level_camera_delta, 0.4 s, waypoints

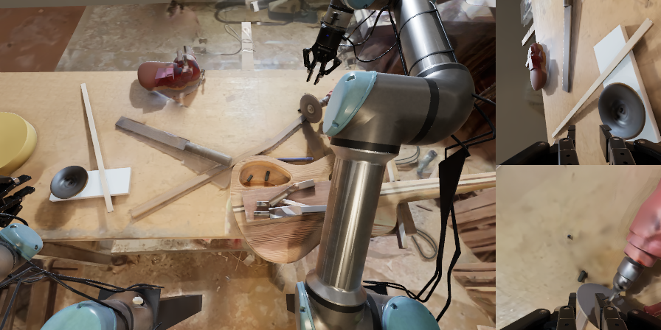R 238 642 658, -21 89 -40, 84 -4 -54, 24. L -555 591 235, 17 57 80, -12 82 -56, 30. Camera 757, 1 90 45, 100 -1 0

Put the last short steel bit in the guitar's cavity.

R485581475498500502499 L500500500500500500499
